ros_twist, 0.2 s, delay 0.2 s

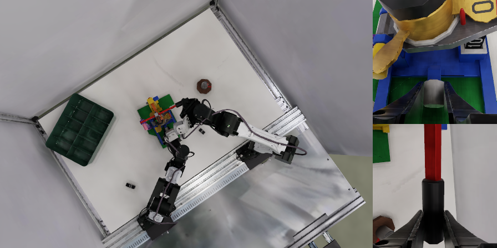R 356 -108 281, 68 45 -58, 68 -11 72, 20. L 326 22 40, 96 -11 -26, -11 -99 0, 18. Camera 205 -15 1425, 6 -4 -100, -56 -83 0

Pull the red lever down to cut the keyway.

right_twist: {linear: {x: 0.001, y: 0.000, z: -0.034}, angular: {x: 0.16, y: -0.02, z: 0.01}}
right_gripper: {position: 0.000}
left_twist: {linear: {x: 0.000, y: 0.000, z: 0.000}, angular: {x: 0.00, y: 0.00, z: 0.00}}
left_gripper: {position: 0.000}
